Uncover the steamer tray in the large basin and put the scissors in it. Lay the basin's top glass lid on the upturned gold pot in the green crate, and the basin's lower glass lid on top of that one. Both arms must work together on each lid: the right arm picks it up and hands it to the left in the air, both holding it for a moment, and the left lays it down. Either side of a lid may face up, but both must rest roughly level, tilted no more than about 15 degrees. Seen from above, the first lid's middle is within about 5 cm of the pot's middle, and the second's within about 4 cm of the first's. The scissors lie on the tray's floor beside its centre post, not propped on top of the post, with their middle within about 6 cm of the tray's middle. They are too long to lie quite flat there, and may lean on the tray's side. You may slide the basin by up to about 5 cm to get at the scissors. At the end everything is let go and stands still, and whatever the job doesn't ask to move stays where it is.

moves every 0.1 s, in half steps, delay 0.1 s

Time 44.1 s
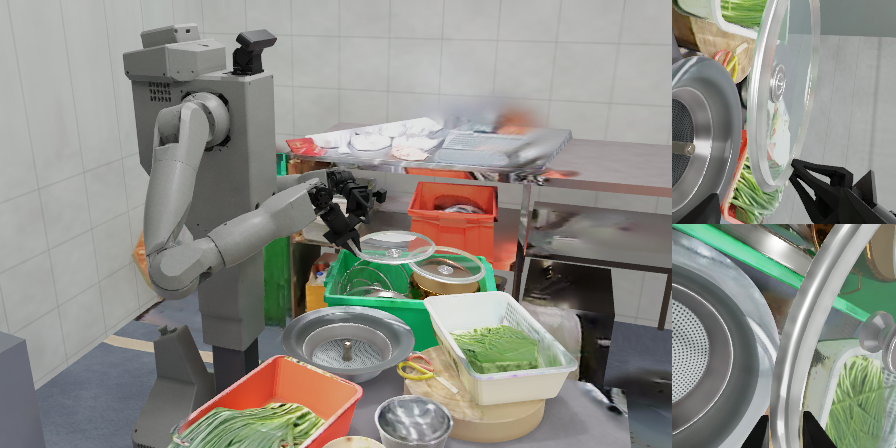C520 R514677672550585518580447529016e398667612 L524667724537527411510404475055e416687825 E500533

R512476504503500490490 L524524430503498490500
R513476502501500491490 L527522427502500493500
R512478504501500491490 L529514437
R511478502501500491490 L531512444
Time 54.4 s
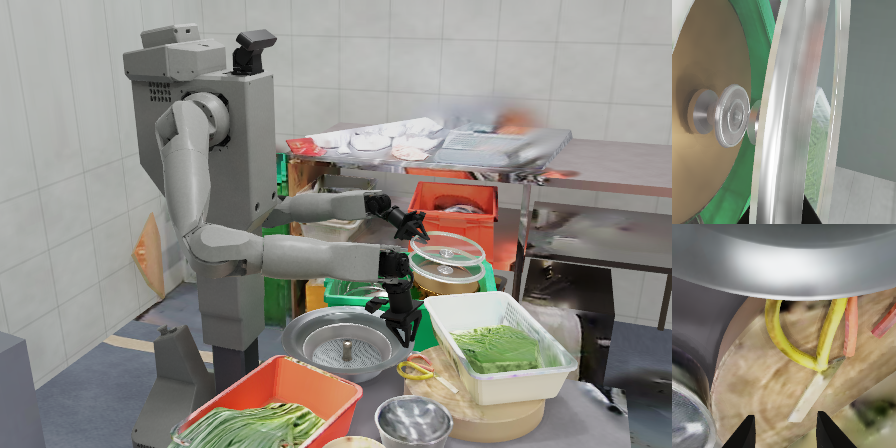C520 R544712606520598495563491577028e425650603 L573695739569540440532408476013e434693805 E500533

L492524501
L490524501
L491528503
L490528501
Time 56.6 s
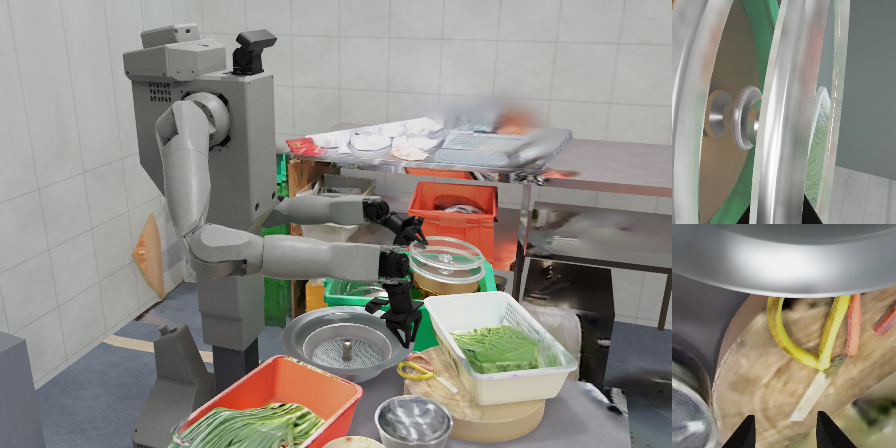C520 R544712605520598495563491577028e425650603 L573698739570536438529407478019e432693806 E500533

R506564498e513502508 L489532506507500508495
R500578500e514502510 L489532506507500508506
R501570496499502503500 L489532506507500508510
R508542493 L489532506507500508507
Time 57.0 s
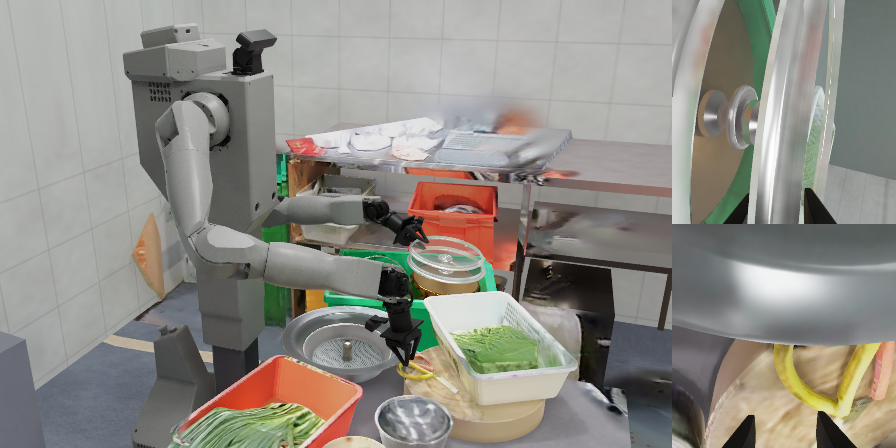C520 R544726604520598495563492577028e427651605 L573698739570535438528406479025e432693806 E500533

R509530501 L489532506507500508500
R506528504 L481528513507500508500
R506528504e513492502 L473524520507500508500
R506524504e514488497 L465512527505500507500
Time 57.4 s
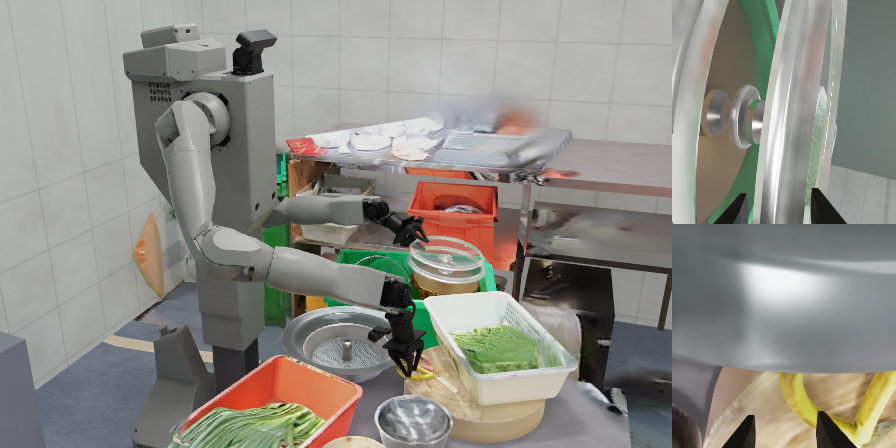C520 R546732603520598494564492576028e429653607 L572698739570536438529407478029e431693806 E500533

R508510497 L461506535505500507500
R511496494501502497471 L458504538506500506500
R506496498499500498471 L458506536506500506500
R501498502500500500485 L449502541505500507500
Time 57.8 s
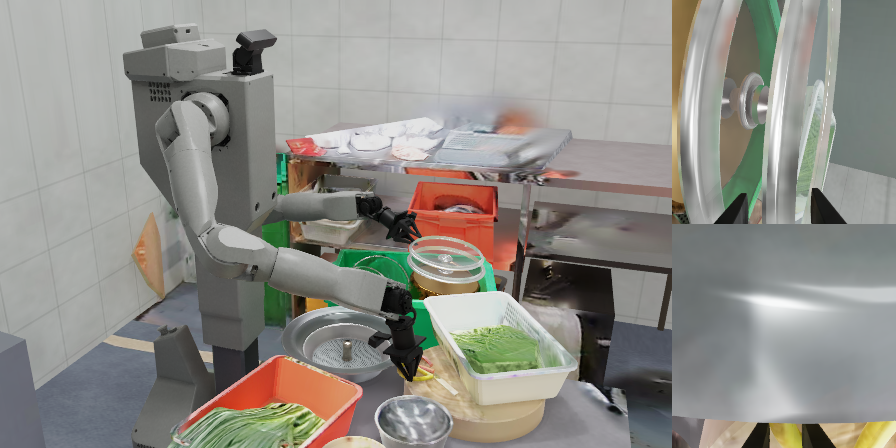C520 R546735603520598494564491577014e431652607 L566695745570536438529407478029e425692810 E500533

R501498502500500500488 L441496550505500507500
R501500504500500500488e506484492 L425494556506500506500
R501500504500500500488e505482490 L412498557506502506500
R503494501 L408504552505502507500e406470527
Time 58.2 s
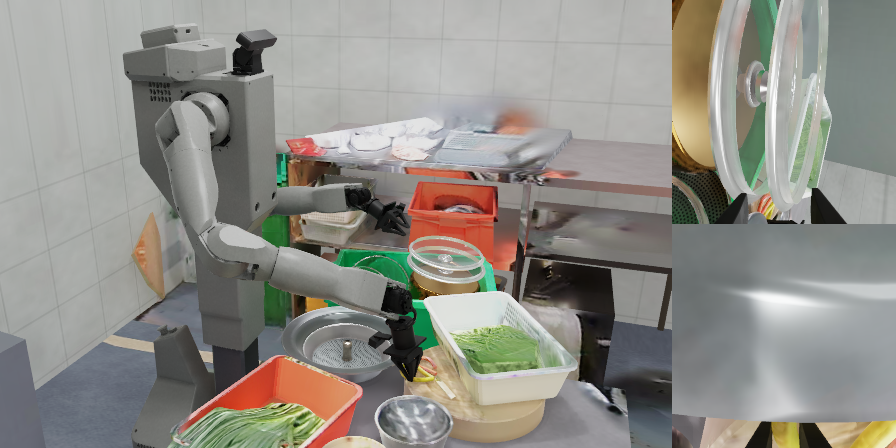C520 R546735603520598493564492577012e432651606 L556689753570536438529407478029e415689816 E500533

L412508550505500509500e406468521
R501498504 L432510537505498509500
L450512522505500507500
R499498504 L475516513504500505500
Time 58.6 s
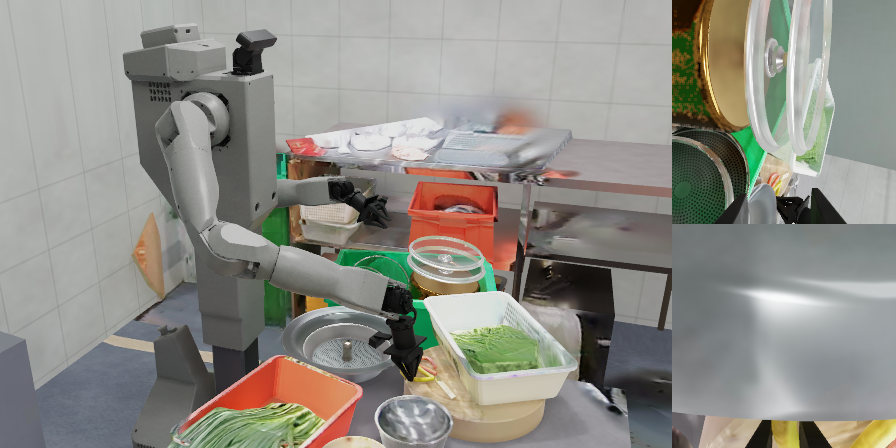C520 R546735603520598493564492577012e432650606 L542687761569537438529407477029e401685821 E500533

Re502490495 L489516510504500505500
L494516506504500505500
R503496501 L496516506504500505500
L496516508504500505500
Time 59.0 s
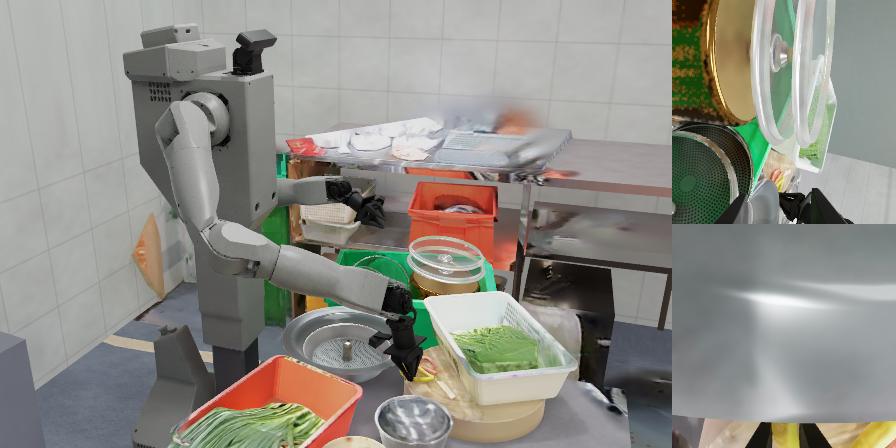C520 R546735603520598494564492577012e432649605 L540687762569537438530407477029e398684822 E500533

R501498502 L494516506504500505500
R501498504 L494514506504500505500
R503496503 L494516506502500506500
R501496504 L496516508504500505500
R501496502 L496516508504498505500
R501498502 L494516508504498505500
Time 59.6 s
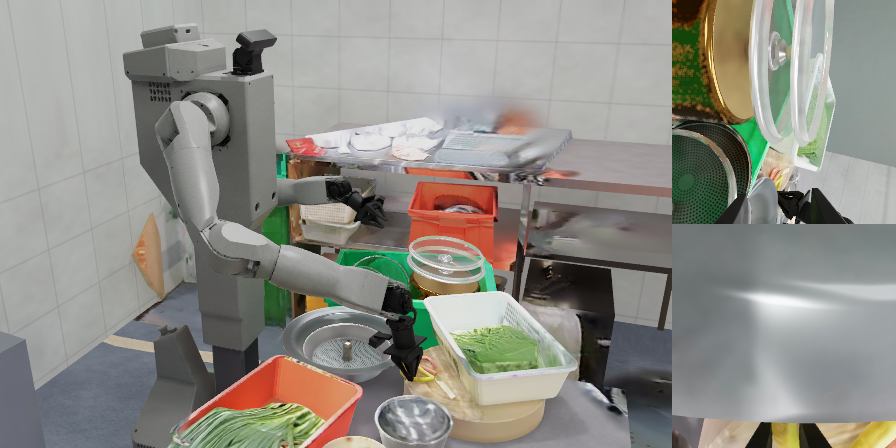C520 R546735603520598494564492577013e432649605 L540687761569537438529407478029e398684822 E500533

R501498502 L494516506504500505500
R501496502 L496518506504500505500
R503496497 L496516508504500505500
R504494488 L494516508504498505500
R507492476 L496516508504498505500
R508488468 L494518508505500507500
R509488471 L494518506505500507500
R507488478 L496516508504500505500
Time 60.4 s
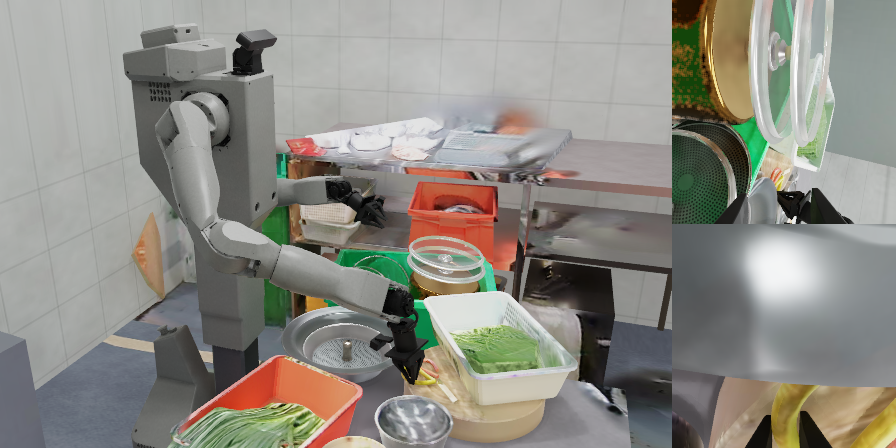C520 R547735598520598494564492576013e433648605 L540687761569537438530407478029e398684822 E500533

R506476492e505474485 L496516508504500505500
R504466499e502470480 L496516508504498505500
R506432494 L496516508504498505500
R511408494 L494516506504500505500
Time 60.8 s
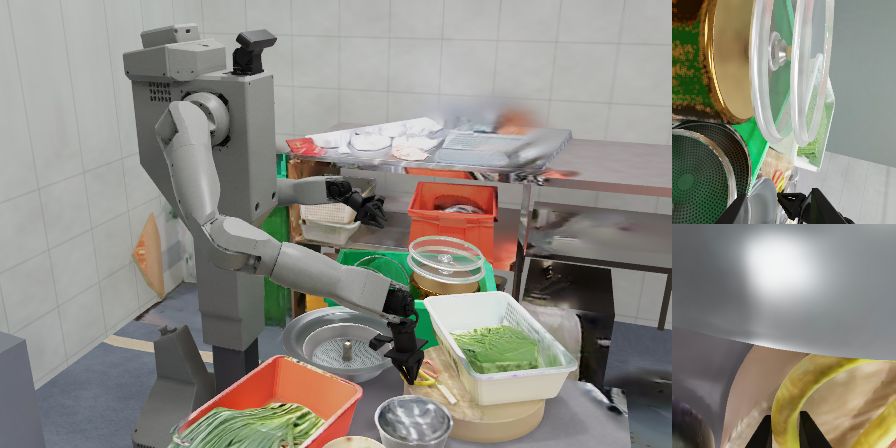C520 R546733597518598494564493577013e433644602 L540687762569537438530407478029e398684822 E500533

R503402503 L494516506504500505500
R494406506 L496516506504500505500
R458436532 L496516506504500505500
R431462552 L496516508506500504500
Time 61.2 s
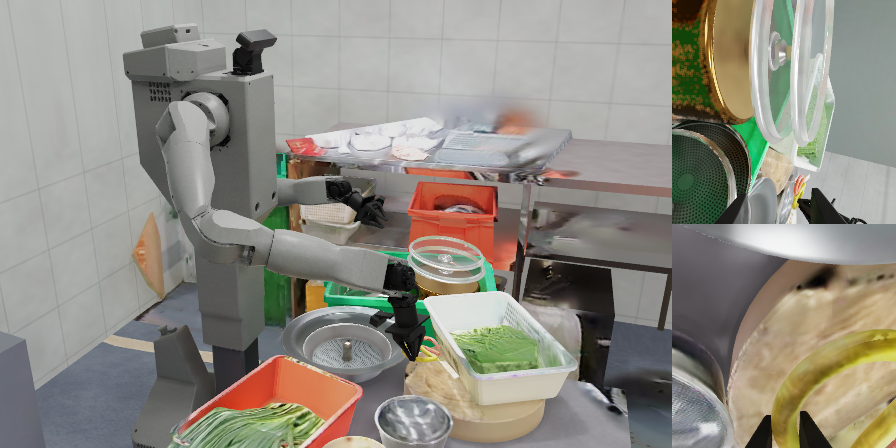C520 R546715598520598494564492576013e429639597 L540687762569537438530407478029e398684822 E500533

R405488568 L494516508506498504500
R391508570 L494516506504498505500
R386514574 L494518506504500505500
R389510576 L496518506504500505500
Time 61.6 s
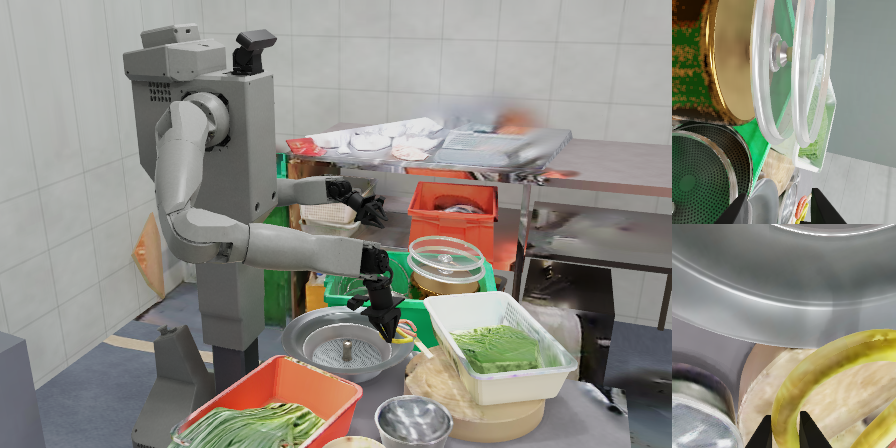C520 R530711610521597493564491576013e415636591 L540687762569537438529407477029e398684822 E500533

R391506577 L496516506504500505500
R393504576 L494516506504500505500
R393504576 L494516506505500507500
R393504576 L494516506505500507500
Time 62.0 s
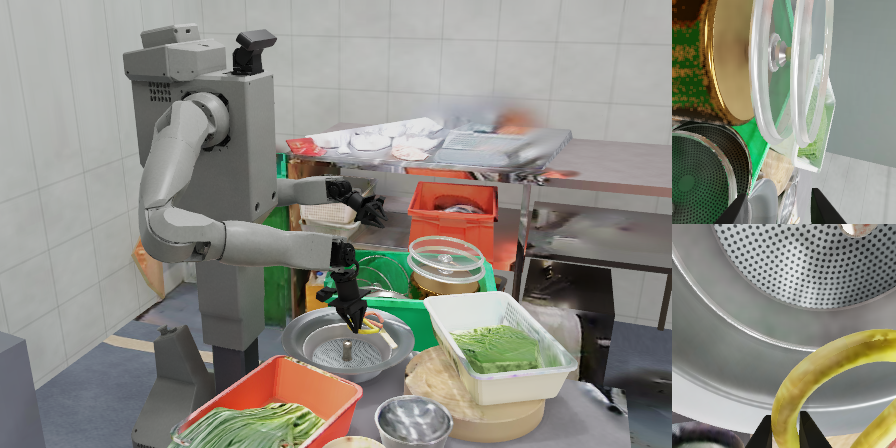C520 R510713626521598494564491576013e401634588 L540687762569537438529407477029e398684822 E500533

R395504575 L496518506504498505500
R393506576 L496516508504498505500
R417522559 L496516506504500505500
R441536542e469516509 L494516506504500505500
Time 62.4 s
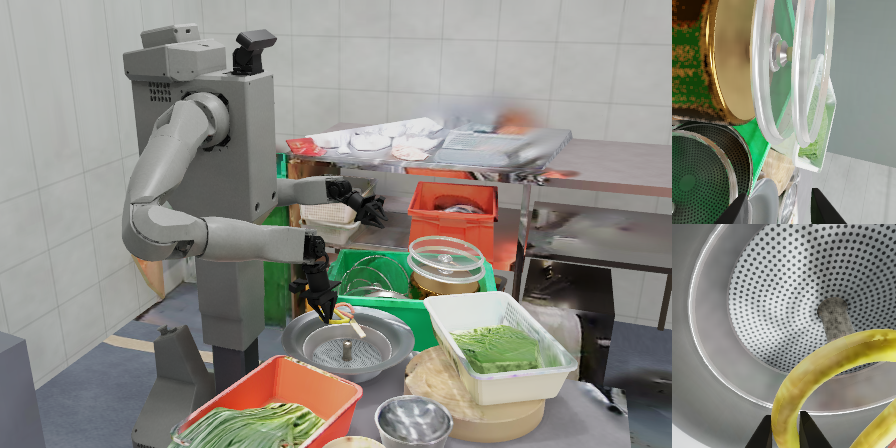C520 R490714640521598494564491576013e392633587 L540687762569537438529407477029e399684822 E500533

R471540519e483522512 L494516506504500505500
R486540514 L496516506504500505500
R496522508 L496518506504500505500
R503506501 L496516506504498505500
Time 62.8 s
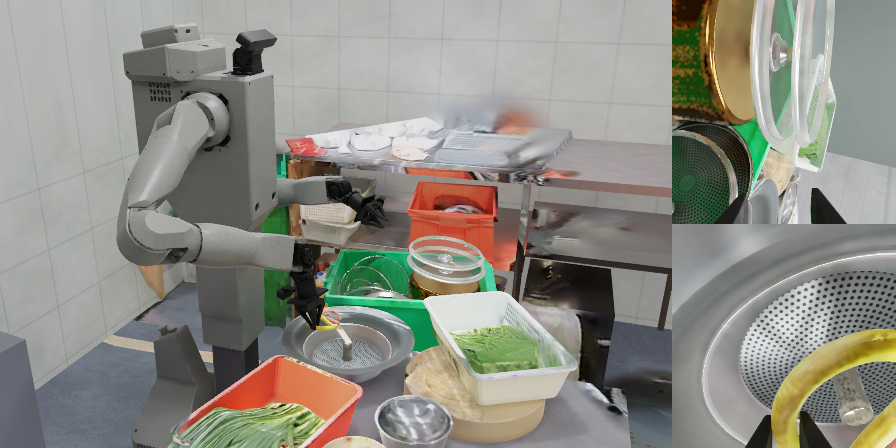C520 R484722644519598494564492576013e388635588 L540687762569537438529407477029e399684822 E500533

L494516506504500505500
R501496504 L494516506504500505500
R501496504 L494516506504500505500
R501496502 L496516506504500505500
R501498502 L496516506504500505500
R501498502 L494516506504498505500
R499496504 L494516506504500505500
R499496504 L494518506504500505500
R501496502 L496518506505500507500
R501496502 L496516506505500507500
L494516506504498505500
R501498504 L496516506504498505500
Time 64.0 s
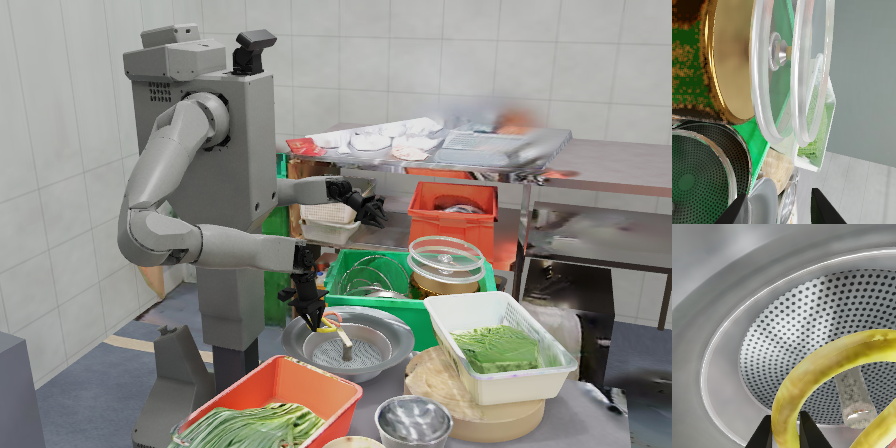C520 R484723644519598494564492576013e389636589 L540687762569537438530407477029e399684822 E500533

R501498504 L494518506504500505500
R496508501 L494516506504500505500
R495520498 L494518506504500505500
R490540497 L496516506504500505500
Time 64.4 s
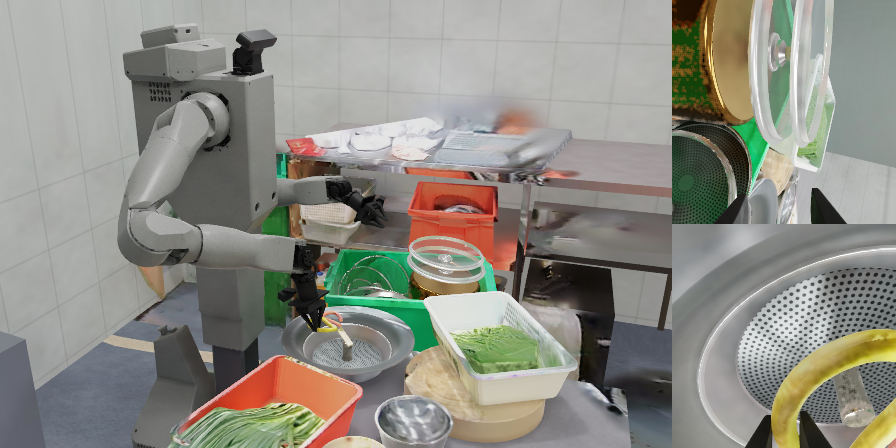C520 R485723644520598494564491577013e388636589 L540687762569537438529407477029e399684822 E500533

R487556494 L496516506504500505500
R489560500 L494518506505498507500
R495554504 L494518506505498507500
R503538508 L494518506504500505500
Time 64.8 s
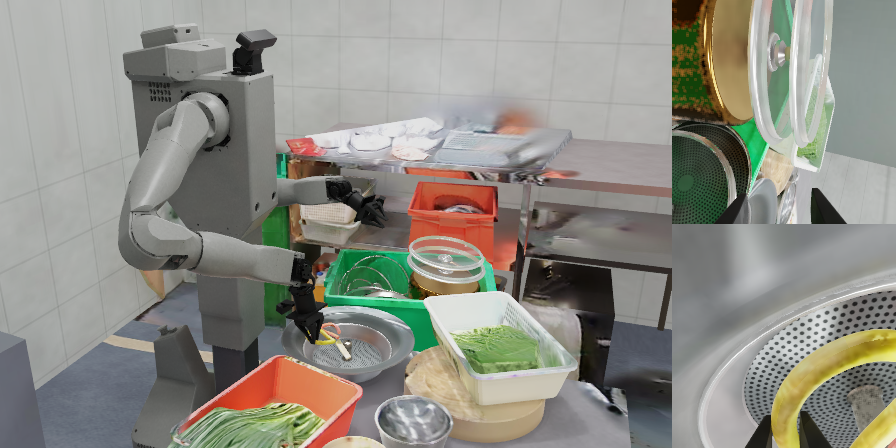C520 R483733642520598494564492577013e388639590 L540687762569537438529407477029e399684822 E500533

R506526506 L494518506504500505500
R506522504 L494518506504500505500
R506524506 L494516506504500505500
R505518507 L494516506504500505500
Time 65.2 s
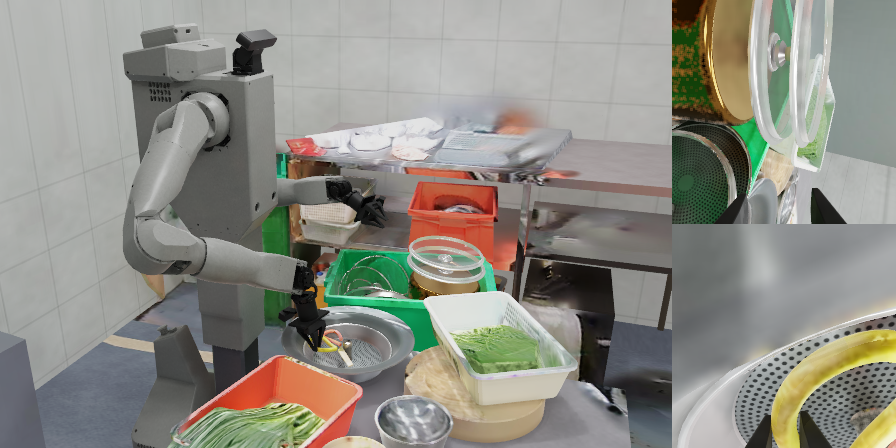C520 R485738642521598494564492576013e390642592 L540687762569537438529407478029e399684822 E500533

R503514508 L494516506504500505500
R500508506 L496516506504498505500
R498506507 L496516506504498505500
R498506507 L496514506504500505500
R498506507 L495514504504500505500
R498506507 L496512506
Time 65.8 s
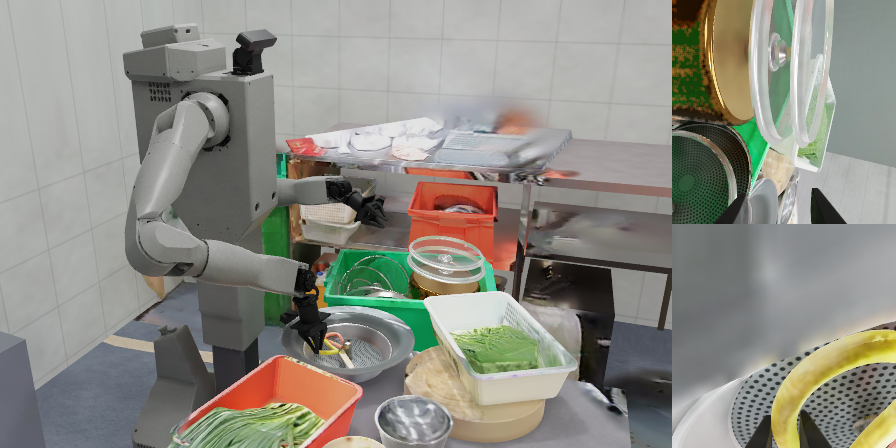C520 R485740642520598493564492576013e391643593 L540687762569537438529407477029e399684821 E500533

R498506507 L496512506
R498506507 L496512506
R498506507 L496512506
R498506507 L495512504
R498504507 L496512506
R498504507 L497508503
R498504507 L497508503
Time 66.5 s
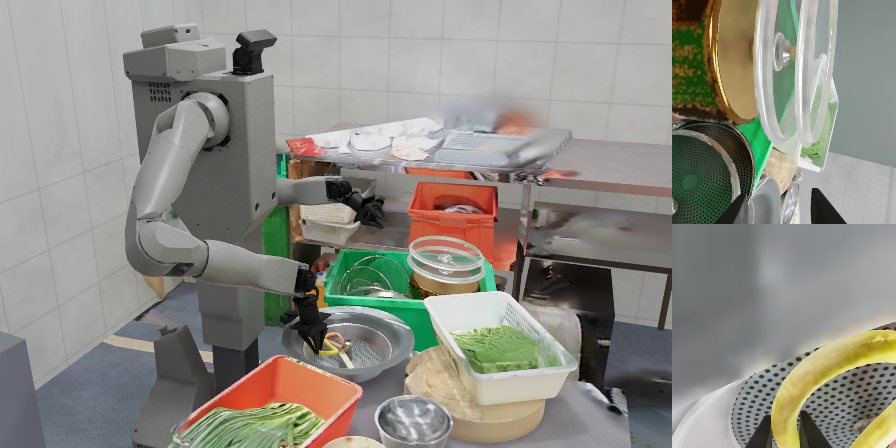C520 R486740642520598493565492576013e391643593 L540688762569538438530408477029e398684822 E500533

R498504507 L497508503
R498504507 L499508503
R498504507 L499508503
R498504507 L499506503
R498504507 L497506503
R498504507 L497506503
R498504507 L499506503
R498504507 L499506503
R498504507 L499506503
R498504507503498501514 L497506503
R498504507502498499509 L497506503
R498504507502500499507 L499506503
R496500501 L499506503
R496484501 L499506503
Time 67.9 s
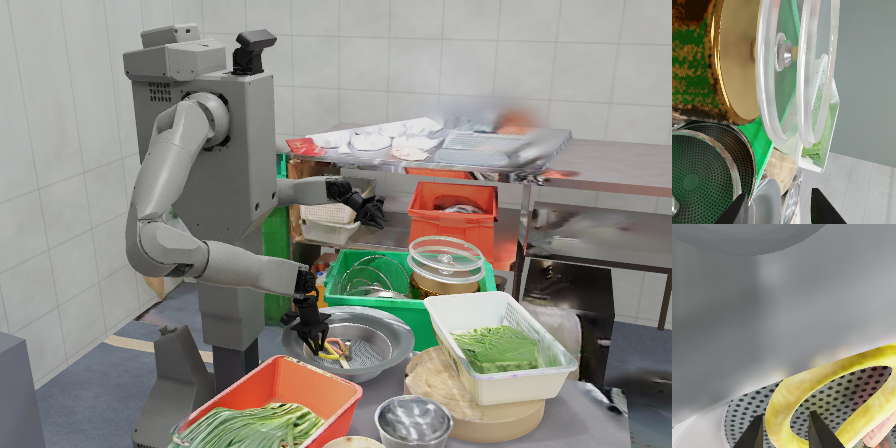C520 R486741643521598494564491576021e391644593 L540688762569538438530408477029e398684822 E500533

R496470501 L497506503
R496446499 L497506503
R497426497 L499504503
R497412491499500498532 L499504503
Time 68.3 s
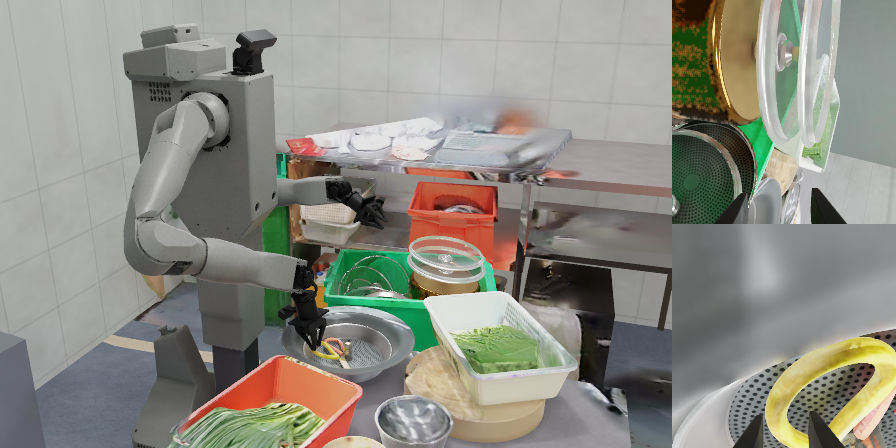C520 R484736645520598495564491576021e390641592 L540688762569538438530408477029e398684822 E500533

R487410488500500500532 L499504503
R461402486498500501520 L499504503
R447390483 L498504501
R442390480
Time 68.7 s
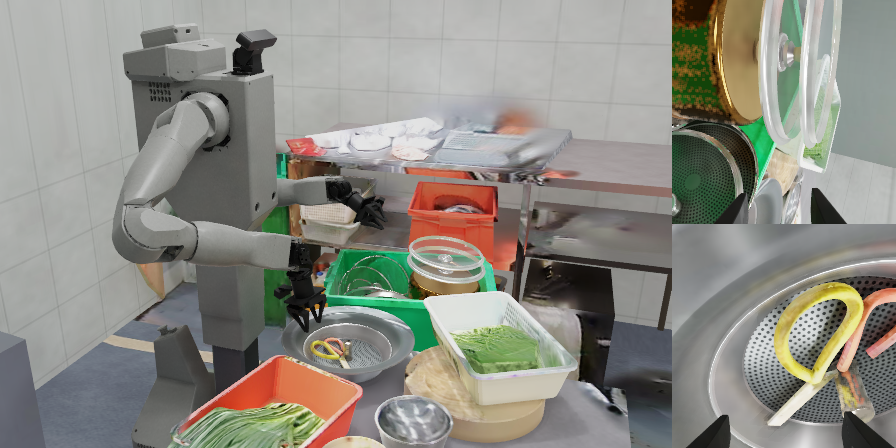C520 R480718644520598496564490577052e385632587 L540688762569539438531408476029e398684822 E500533

R447398476
R462426482
R474450488
R488476496
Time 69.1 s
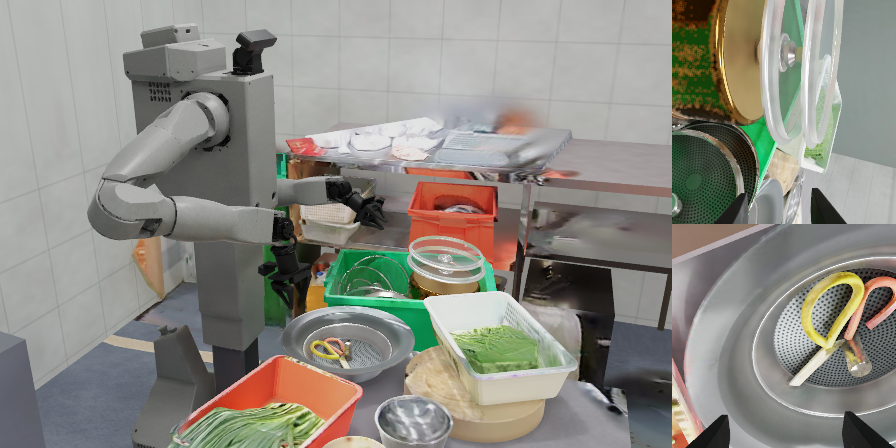C520 R472701641521598495563490577052e376618583 L540688762569539439531408476029e398684822 E500533

R495490498
R497494499
R498494501
R500496500
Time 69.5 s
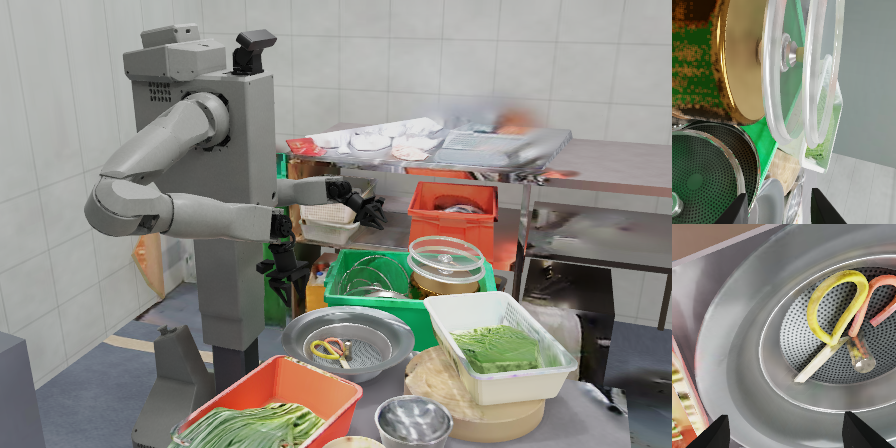C520 R471700640520598494564491576052e375616583 L540689762568539439531408476029e398684822 E500533

R499496498
R499496498
R499496498
R499496498
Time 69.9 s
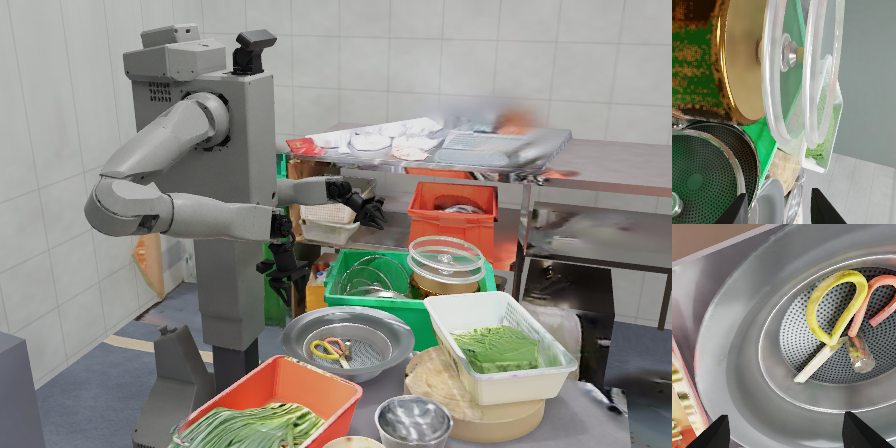C520 R471699640520598494564491576052e375616583 L540689762568539439531408476029e398684822 E500533

R499496498
R499496498
hold
hold
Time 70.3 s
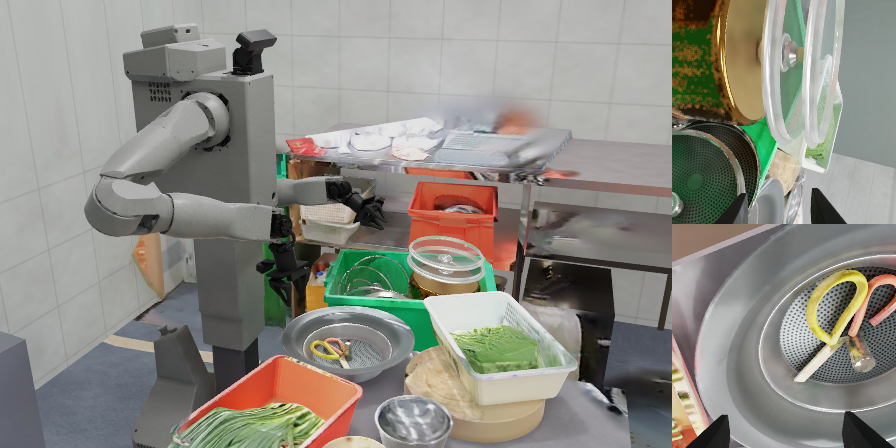C520 R471699640520598494564491576052e375616583 L540689762568539439531408476029e398684822 E500533

hold
hold
hold
hold
